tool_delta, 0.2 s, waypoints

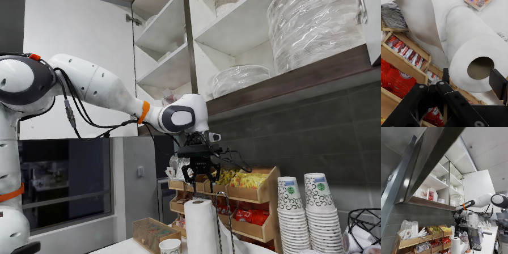R 37 124 735, 2 98 19, -98 -1 17, 56. Camera 447, 1 -15 99, 100 9 0

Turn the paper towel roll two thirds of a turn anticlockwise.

R497491500500497498499
